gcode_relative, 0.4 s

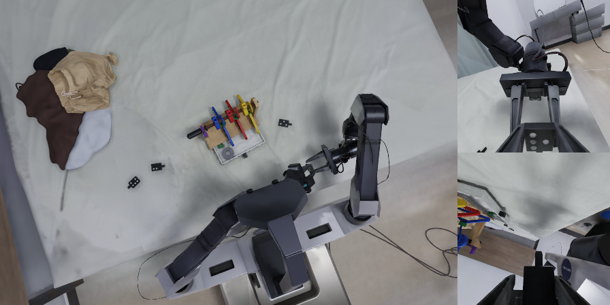R 181 -254 132, -2 97 -23, -95 -9 -31, 40. L 169 -243 151, 25 -83 -50, -94 -9 -32, 29. Camera 173 82 1302, 14 -5 -99, -34 -94 0

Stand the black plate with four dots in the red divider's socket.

T1 G91 G1 X0.5 Y-19.3 Z3.7 A0.1 B0.0 C0.1 S41.6
T2 G91 G1 X0.2 Y-0.1 Z0.2 A0.0 B0.0 C0.0 S0.0
